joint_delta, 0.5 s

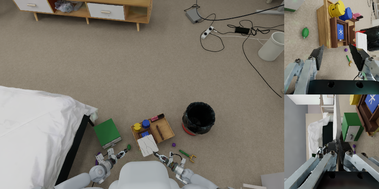R joints -65 39 -27 85 112 -4 -51, 300 -79 232, 59 81 0, -2 1 -100, 7. L joints 55 -19 34 -119 -111 -13 -6, 319 134 232, 59 -53 -61, 18 -65 74, 55. Camera 46 -5 1562, 50 0 -87, -3 -100 -1

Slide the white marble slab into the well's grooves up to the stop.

R489538500368461473406493 L446477502465529577343501
